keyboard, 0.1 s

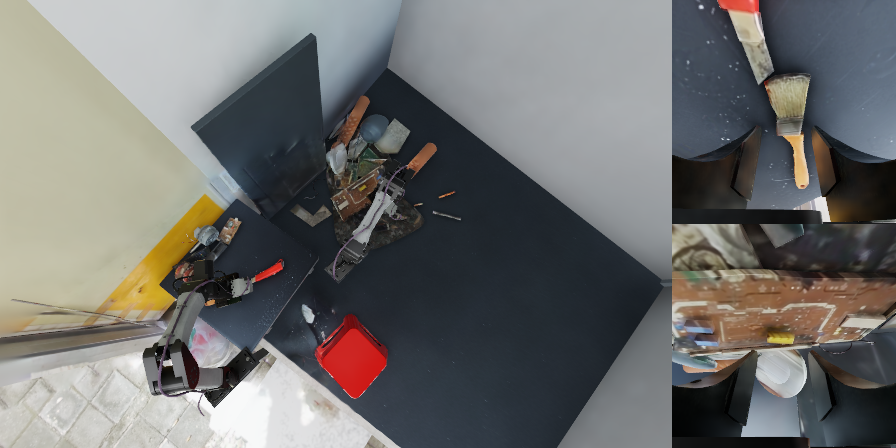R 189 1390 542, -25 95 20, -75 -6 -66, 56. L -408 1156 40, 33 94 6, 22 -2 -97, 55. Camera 1524, 0 96 26, 100 0 0

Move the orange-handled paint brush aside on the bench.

R> a1 s1
